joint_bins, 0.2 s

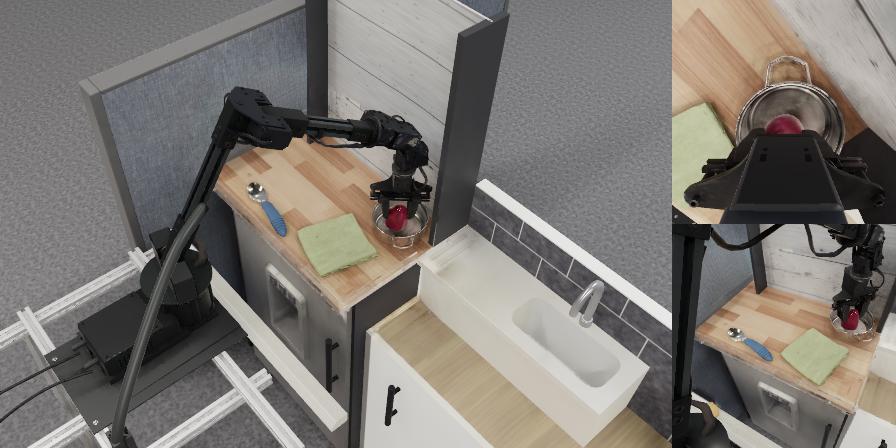R joints -12 30 -2 4 63 -63, 375 -81 45, -3 1 -100, 75 -66 -2, 34. Camera -241 -662 929, 43 52 -74, 77 -64 0

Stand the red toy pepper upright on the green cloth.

128 124 127 130 134 126 125
